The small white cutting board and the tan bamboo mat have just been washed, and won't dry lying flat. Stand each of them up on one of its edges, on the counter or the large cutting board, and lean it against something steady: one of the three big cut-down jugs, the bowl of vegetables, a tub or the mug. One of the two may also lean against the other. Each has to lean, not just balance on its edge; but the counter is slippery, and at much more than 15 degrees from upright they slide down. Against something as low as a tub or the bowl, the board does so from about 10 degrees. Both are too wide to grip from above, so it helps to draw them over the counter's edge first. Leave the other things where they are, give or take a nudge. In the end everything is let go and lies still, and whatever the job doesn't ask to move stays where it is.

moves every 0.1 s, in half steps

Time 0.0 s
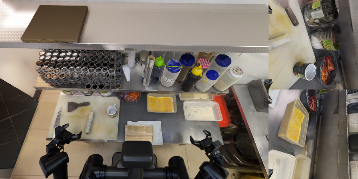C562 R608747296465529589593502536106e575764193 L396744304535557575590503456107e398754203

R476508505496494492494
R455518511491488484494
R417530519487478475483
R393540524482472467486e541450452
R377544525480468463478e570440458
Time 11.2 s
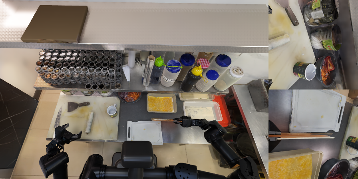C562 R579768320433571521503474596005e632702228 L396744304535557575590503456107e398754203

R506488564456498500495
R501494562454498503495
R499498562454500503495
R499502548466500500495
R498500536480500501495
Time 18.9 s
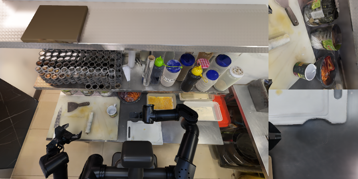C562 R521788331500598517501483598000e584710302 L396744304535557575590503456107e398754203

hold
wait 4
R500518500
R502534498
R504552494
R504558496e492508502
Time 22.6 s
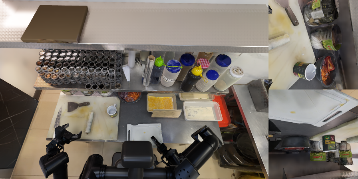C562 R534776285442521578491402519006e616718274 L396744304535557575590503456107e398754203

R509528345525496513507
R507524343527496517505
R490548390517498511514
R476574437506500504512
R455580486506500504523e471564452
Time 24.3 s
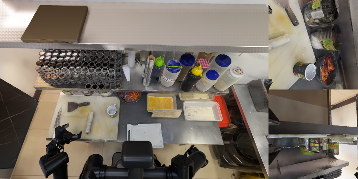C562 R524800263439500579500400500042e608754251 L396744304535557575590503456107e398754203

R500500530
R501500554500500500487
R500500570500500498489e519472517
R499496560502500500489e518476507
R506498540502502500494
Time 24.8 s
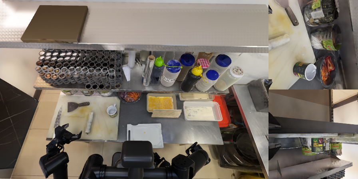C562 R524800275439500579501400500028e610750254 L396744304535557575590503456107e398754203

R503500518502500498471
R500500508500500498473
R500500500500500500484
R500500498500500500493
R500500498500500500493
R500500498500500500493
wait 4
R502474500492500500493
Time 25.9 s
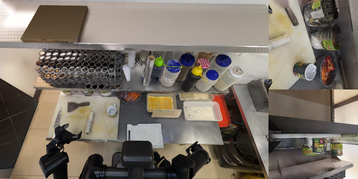C562 R524799276439501579500400501007e612747255 L396744304535557575590503456107e398754203

R506450500486500501493
R544436504480500501493
R581430508478502501493
R613438512480504497493
R625444515482504499493e569284188
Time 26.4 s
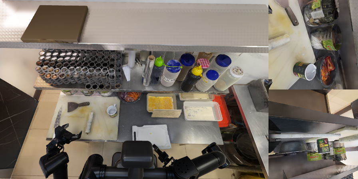C562 R538787274438517576501403522007e626721246 L396744304535557575590503456107e398754203

R635450522484506499493e512302141
R665450515482506493493e466310177
R692454503477502485493e439318263
R706452494473500483493e433334345
R702448499469500486493e445360419
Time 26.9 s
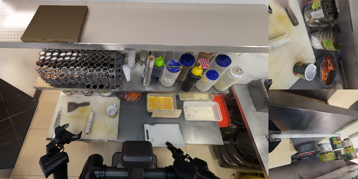C562 R567779277439529574504408540007e625691203 L396744304535557575590503456107e398754203

R681446508471502490493e465394476
R649452518475502491493
R627460517472500496493
R626456525470502498493
R624456533468502498493
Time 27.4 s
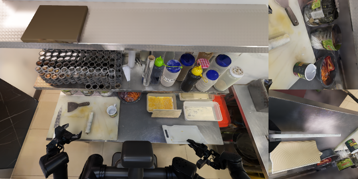C562 R603767281441551563502423564007e622675206 L396744304535557575590503456107e398754203

R616456540464500498493
R613456542462500498493e519482597
R601458550458500498493e518486615
R593468553452500499493
R573476560450498501493
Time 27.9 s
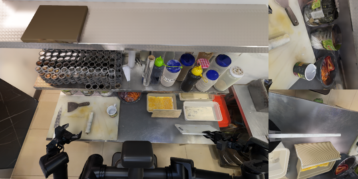C562 R628755294441570541503451587007e625672230 L396744304535557575590503456107e398754203

R559486559448498501493
R542492564444498501493
R538494570440498499493
R525496583440498501493
R509496590442498503493e497562582
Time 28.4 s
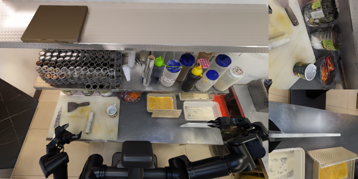C562 R639753309442581505504496600007e624676253 L396744304535557575590503456107e398754203

R498498574460498504493e496560566
R495500554480498505493
R501506522490498503493
R500506508
R498498502
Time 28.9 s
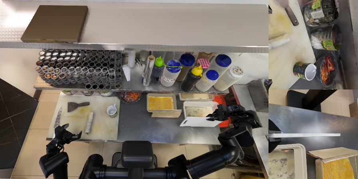C562 R639753317440579492503512599007e623685263 L396744304535557575590503456107e398754203

R498494502
R498494504
R498498502
R498498502
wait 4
R500506508
R501510518
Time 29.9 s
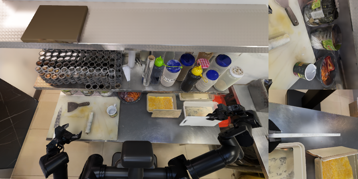C562 R639753319439579493503511599007e623686264 L396744304535557575590503456107e398754203

R501520524
R499528526
R499526514
R500518504
R502508500
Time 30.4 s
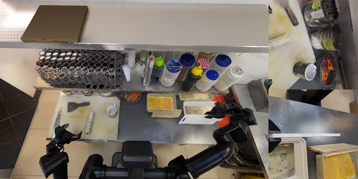C562 R638757323439579493503511599007e622692268 L396744304535557575590503456107e398754203

hold
hold
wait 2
R500500500500500500514
R500500500500500500512
R500500500500500500509
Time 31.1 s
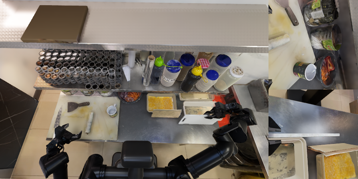C562 R638757323439579493503511599017e622692268 L396744304535557575590503456107e398754203

hold
hold
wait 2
R500486500
R500470502
R500448504500500498507
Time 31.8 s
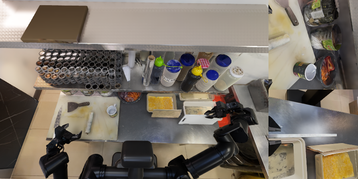C562 R639753323440579493503512599018e622689266 L396744304535557575590503456107e398754203

R500434506502500498507
R515440473518500499518
R531456440532500500515
R543468409542504504525
R545474401550502501518e534496362
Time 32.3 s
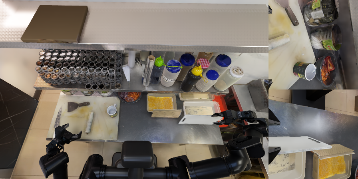C562 R645743310441581509502490600045e626681251 L396744304535557575590503456107e398754203

R534480422540502502518e522506397
R521480449532502502510
R511490475516502501505
R504498494
hold
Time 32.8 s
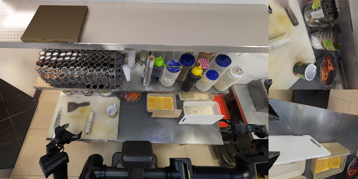C562 R649740301441578523503473596058e629681238 L396744304535557575590503456107e398754203

hold
hold
hold
hold
hold
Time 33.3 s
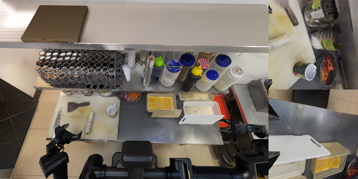C562 R649741301441577523503473596058e629681238 L396744304535557575590503456107e398754203

hold
hold
hold
hold
hold
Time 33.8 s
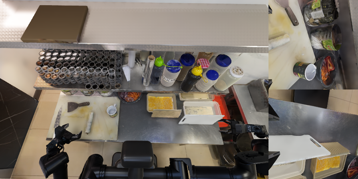C562 R649741301441577523503473596058e629681238 L396744304535557575590503456107e398754203

hold
hold
hold
hold
hold
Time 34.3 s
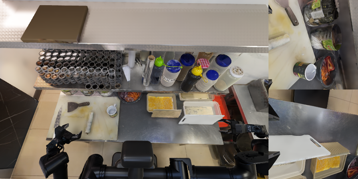C562 R649741301441577523503473596058e629681238 L396744304535557575590503456107e398754203

done
